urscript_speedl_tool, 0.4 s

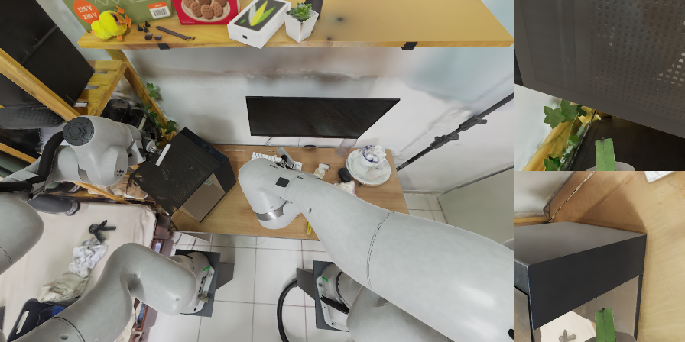R -52 667 299, -53 72 46, 65 69 -33, 0. L -442 626 434, -6 87 50, -44 42 -79, 0. Camera 971, -3 90 43, 100 4 0

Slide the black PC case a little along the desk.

speedl(in_tool([-0.022, -0.020, 0.061, 0.11, -0.02, 0.12]), a=5) # right
rq_move(255) # right
speedl(in_tool([-0.007, 0.002, 0.017, 0.01, -0.01, 0.29]), a=5) # left
rq_move(255) # left
